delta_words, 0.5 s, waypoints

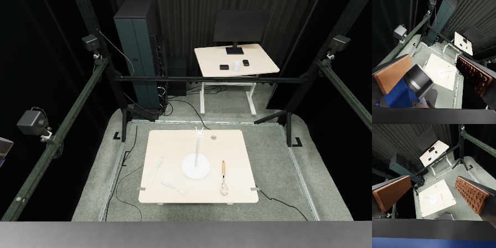R 510 218 307, -4 63 77, 83 45 -33, 75. L -483 281 259, 6 66 75, 86 -42 29, 75. Base. Camera 1226, 0 77 64, 100 1 0

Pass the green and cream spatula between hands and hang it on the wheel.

L right 0 B525499500
